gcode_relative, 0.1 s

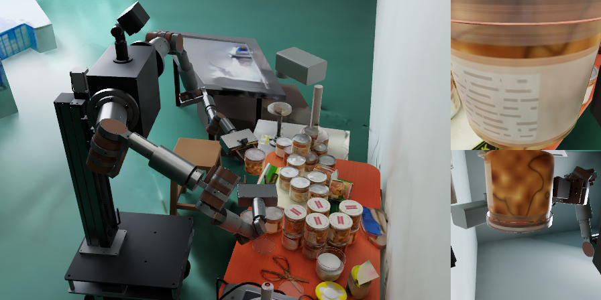R 464 -123 209, -11 99 -6, -99 -11 0, 71. L 434 44 197, 54 -82 -18, -84 -55 0, 70. Camera 493 -1562 1330, -8 82 -56, 99 10 0

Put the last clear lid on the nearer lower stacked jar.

T1 G91 G1 X-10.9 Y-36.7 Z-3.9 A0.1 B-0.2 C-2.3 S72.0
T2 G91 G1 X0.0 Y0.0 Z0.0 A0.0 B0.0 C0.0 S58.3
